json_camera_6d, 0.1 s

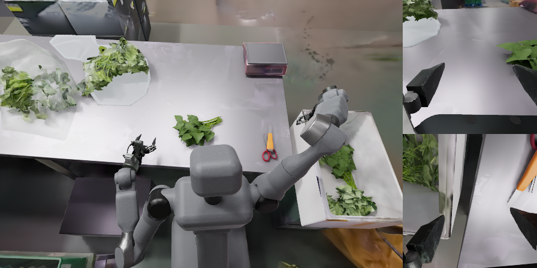R 586 -64 1231, 2 29 96, -98 21 -5, 87. L -310 14 1264, 20 -69 70, 98 19 -9, 88. Camera 1251, -1 -47 -88
{"right": {"position": [0.586, -0.064, 1.231], "rotation": [0.219, 0.934, -0.283, -0.976, 0.214, -0.048], "gripper": 0.087}, "left": {"position": [-0.310, 0.014, 1.264], "rotation": [0.070, -0.699, -0.712, 0.977, 0.193, -0.094], "gripper": 0.088}}

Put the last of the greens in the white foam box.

{"right": {"position": [0.554, -0.067, 1.235], "rotation": [0.183, 0.944, -0.274, -0.983, 0.180, -0.036], "gripper": 0.088}, "left": {"position": [-0.310, 0.014, 1.264], "rotation": [0.070, -0.699, -0.712, 0.976, 0.194, -0.094], "gripper": 0.088}}
